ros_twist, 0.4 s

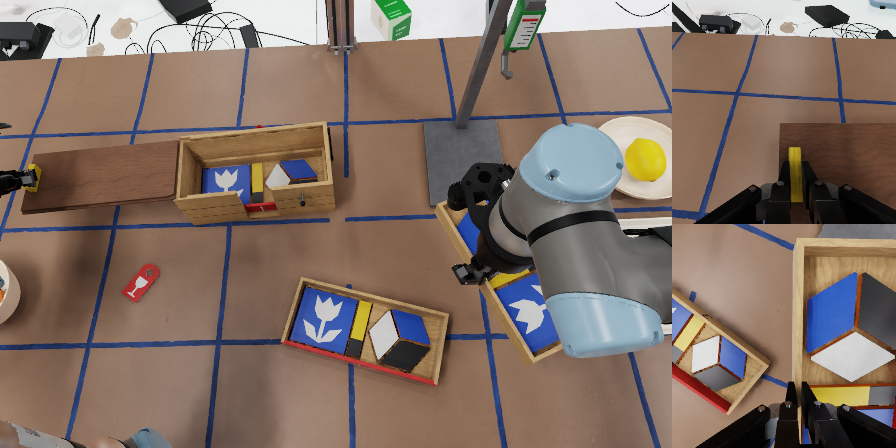R 377 -209 155, -1 0 -100, 38 -92 0, 7. L 600 584 135, 64 5 -77, 8 -100 0, 13. Camera 177 -12 798, 42 4 -91, -2 -100 -5

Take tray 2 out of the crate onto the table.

right_twist: {linear: {x: -0.005, y: -0.023, z: -0.045}, angular: {x: 0.00, y: 0.00, z: -0.03}}
right_gripper: {position: 0.000}
left_twist: {linear: {x: 0.000, y: 0.000, z: 0.000}, angular: {x: 0.00, y: 0.00, z: 0.00}}
left_gripper: {position: 0.000}
